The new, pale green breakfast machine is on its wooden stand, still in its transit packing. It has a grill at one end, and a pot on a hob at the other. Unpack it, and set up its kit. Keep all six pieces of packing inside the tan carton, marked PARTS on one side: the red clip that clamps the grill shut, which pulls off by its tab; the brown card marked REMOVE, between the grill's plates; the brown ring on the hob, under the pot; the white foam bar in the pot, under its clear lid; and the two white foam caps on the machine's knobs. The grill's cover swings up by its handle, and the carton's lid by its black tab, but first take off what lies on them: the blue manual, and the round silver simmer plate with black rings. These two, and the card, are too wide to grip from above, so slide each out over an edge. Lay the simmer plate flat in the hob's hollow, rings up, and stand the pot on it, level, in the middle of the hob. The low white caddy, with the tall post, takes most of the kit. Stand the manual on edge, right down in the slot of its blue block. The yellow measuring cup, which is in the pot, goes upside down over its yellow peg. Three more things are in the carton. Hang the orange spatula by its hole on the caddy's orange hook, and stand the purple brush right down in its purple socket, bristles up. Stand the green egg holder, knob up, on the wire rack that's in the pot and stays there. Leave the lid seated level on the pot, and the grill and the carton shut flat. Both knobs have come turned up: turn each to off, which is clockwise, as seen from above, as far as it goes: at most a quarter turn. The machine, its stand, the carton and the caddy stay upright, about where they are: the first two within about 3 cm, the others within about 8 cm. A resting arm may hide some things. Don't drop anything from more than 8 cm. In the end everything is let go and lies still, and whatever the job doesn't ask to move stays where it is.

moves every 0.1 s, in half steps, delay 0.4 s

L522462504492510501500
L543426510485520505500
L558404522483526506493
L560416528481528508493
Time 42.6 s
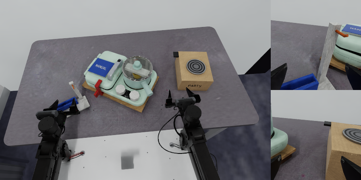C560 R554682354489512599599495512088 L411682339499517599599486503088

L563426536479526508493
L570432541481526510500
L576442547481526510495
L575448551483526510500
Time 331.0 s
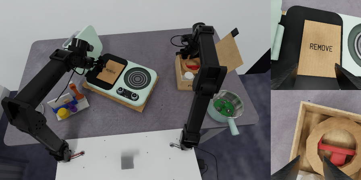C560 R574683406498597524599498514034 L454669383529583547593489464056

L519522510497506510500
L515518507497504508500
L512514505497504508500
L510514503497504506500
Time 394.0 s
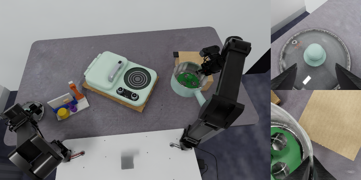C560 R576664369481593531592505539004 L354699328444566550566500575058

R446500539504498498497
R442498539506496497496
R444498537506496499497
R444498539506496499496
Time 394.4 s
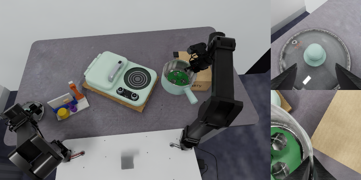C560 R564664373480593530590506543004 L354699328444566550566500575058

R440500540506496497496
R442498539508496499496
R442498539508498499496
R440496540508498499496
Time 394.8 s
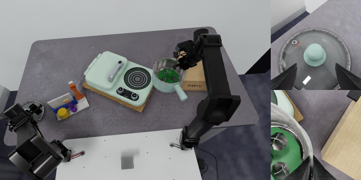C560 R554665377479594528589506546004 L354699328444566550566500575058

R440496540508496499496
R440496540508496501496
R436496542508496499497
R438498540508496499496
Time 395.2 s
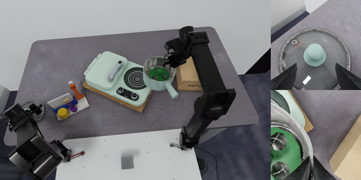C560 R541665381478594527587506550004 L354699328444566550566500575058

R440498536508496501497
R448498535508498501496
R452498536508498501496
R461498532508498499497
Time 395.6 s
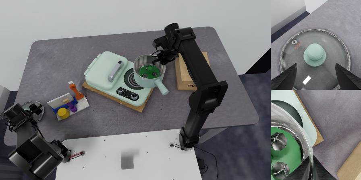C560 R527666385477594526584506554004 L354699328444566550566500575058

R477496526508500499496
R488506521508500499496
R492512521508502501497
R490516523510500501496
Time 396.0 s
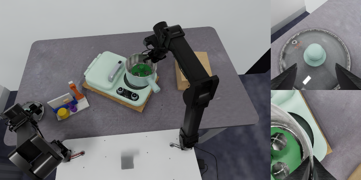C560 R519666388476594525583506556004 L354699328444566550566500575058

R490512523510500501496
R490508523510500501496
R490506523510500501496
R492508523510500501497
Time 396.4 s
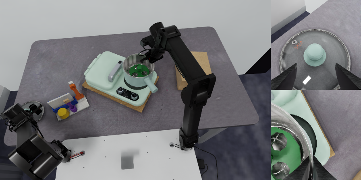C560 R518669388476594524583506556004 L354699328444566550566500575058

R492508523510500501496
R494502522510502501496
R494498522510502501496
R496496520510502501496
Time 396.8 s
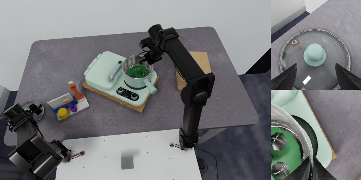C560 R516671389476594524582506557004 L354699328444566550566500575058

R498496520510500501496
R498494520510500501496
R496492520510500501497
R496492520510500501496
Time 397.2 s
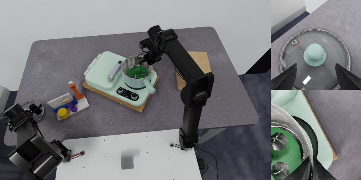C560 R516672389476594525582506556004 L354699328444566550566500575058

R498492520510500501496
R498492520510500501496
R498492520510500501496
R498492520510500501496
R496492520510500501496
R498494518508500499497
R499496512
R499498508
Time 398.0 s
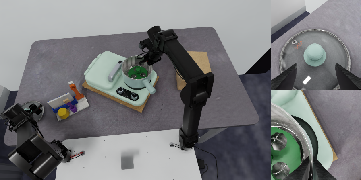C560 R516673389476594525582506556004 L354699328444566550566500575058

R499500506
R499502506
R499502506
R499500506
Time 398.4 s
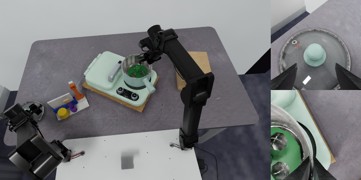C560 R516672391476593527583505556004 L354699328444566550566500575058

R497500506
R497502506
R499502506
R499500506
R499500506
R499510506
R501518506
R503522506504500498497
R503518508506500497496
R501510510506500499497
R499508510506500499496
R497508508
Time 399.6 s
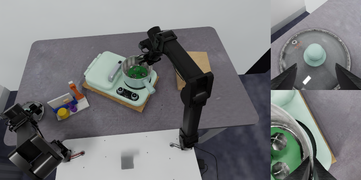C560 R516675390477594526583505556004 L354699328444566550566500575058

R499508506
R499512506506500497497
R499520506509500493496
R501518506507500493496
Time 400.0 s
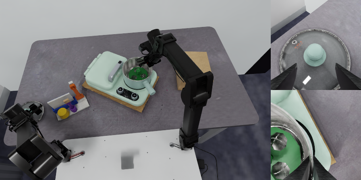C560 R516678391478594527583503556004 L354699328444566550566500575058

R503516506503500494496
R503516506501500494523
R503516506501500494522
R506516505501500492515
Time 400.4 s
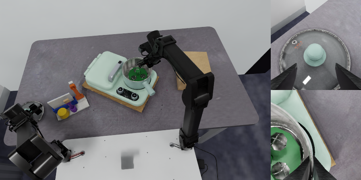C560 R516678391477592531582502557004 L354699328444566550566500575058

R510518503499502492500
R510490503499502492500
R512464503499502490500
R512450501499502490500
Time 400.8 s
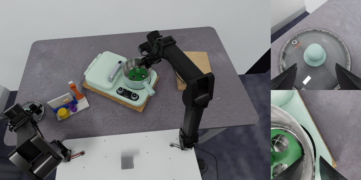C560 R515678391476592531582502557025 L354699328444566550566500575058

R514456497497502490500
R514486497495502489500
R514510497495502489500
R514522501495502489500
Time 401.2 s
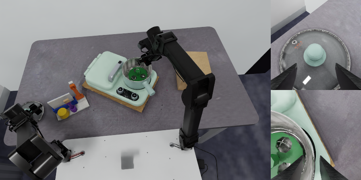C560 R514668392475591533582502557025 L354699328444566550566500575058

R512520503497502490500
R512518505499502490500
R512518505499502490500
R512518505499502490500
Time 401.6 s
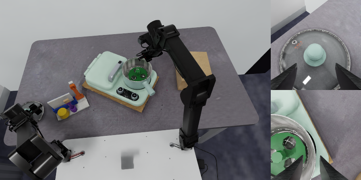C560 R515664391475592532582502557025 L354699328444566550566500575058

R512518505499502490500
R512518505499502490500
R512518505499502490500
R510514505499502492500
R506508503
R504504500
hold
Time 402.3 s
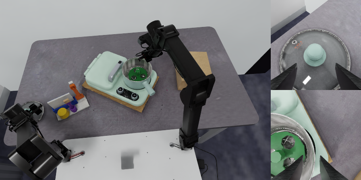C560 R516665391478592531582501557025 L354699328444566550566500575058

hold
L481518514
L463536529
L461532530504498502500
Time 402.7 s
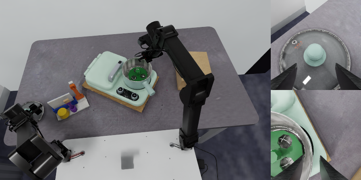C560 R516666391479593531583500556025 L354699328444566550566500575058

L465520527506498505500
L470516523
L483508514502500502460
L493500507502500502460
L498498502502500500471
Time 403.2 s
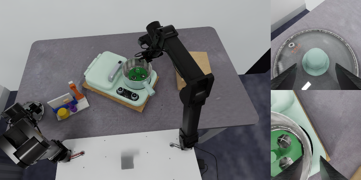C560 R516666392480593531583499556025 L348706333444567549566499575058

L500500502500500500481
L500500502500500500481
L500500502500500500481
L500460502
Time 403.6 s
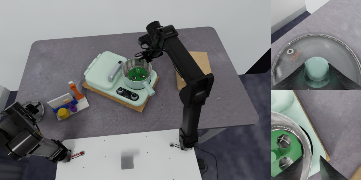C560 R516666392480593531583499556025 L346707334444566549565500576035

L500420500
L500436502502502502482
L500476502502502500483
L504502500498502498483
